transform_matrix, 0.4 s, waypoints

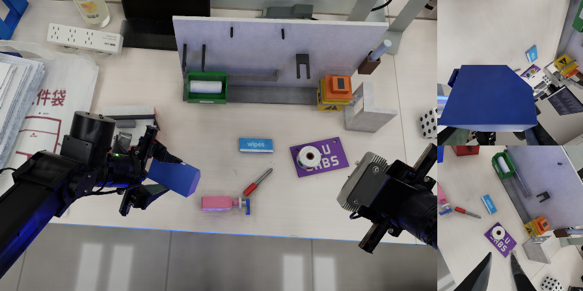R 297 -202 246, 61 41 -68, 78 -44 44, 21. L 312 104 118, 16 -70 -69, 81 -31 50, 54. Camera 162 13 759, 31 1 -95, 5 -100 1
right matrix: 0.115 0.783 0.611 0.297 0.801 -0.437 0.410 -0.202 0.588 0.442 -0.677 0.246; gripper: 0.021
left matrix: 0.566 0.808 0.164 0.312 0.643 -0.307 -0.702 0.104 -0.517 0.503 -0.693 0.118; gripper: 0.054

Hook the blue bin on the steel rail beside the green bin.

right matrix: -0.521 0.786 0.333 0.329 0.770 0.264 0.580 -0.131 0.368 0.559 -0.743 0.262
left matrix: 0.938 0.204 0.281 0.345 0.334 -0.305 -0.892 0.067 -0.096 0.930 -0.354 0.164; gripper: 0.042
